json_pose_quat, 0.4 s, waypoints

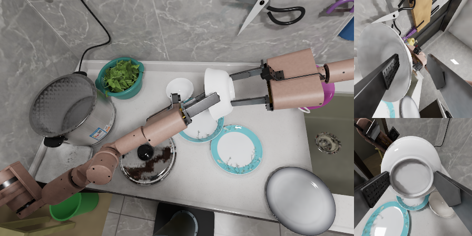R 529 -186 253, -6 94 -32, 100 6 -1, 79. L 478 -120 291, 52 -83 18, -62 -22 75, 50. Camera 244 -120 684, 38 19 -91, 15 -98 -14
{"right": {"position": [0.529, -0.186, 0.253], "rotation": [0.426, -0.559, -0.591, -0.396], "gripper": 0.079}, "left": {"position": [0.478, -0.120, 0.291], "rotation": [0.623, 0.637, -0.046, 0.453], "gripper": 0.050}}

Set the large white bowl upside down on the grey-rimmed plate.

{"right": {"position": [0.532, -0.186, 0.257], "rotation": [0.424, -0.556, -0.592, -0.400], "gripper": 0.072}, "left": {"position": [0.470, -0.111, 0.290], "rotation": [0.622, 0.642, -0.047, 0.447]}}
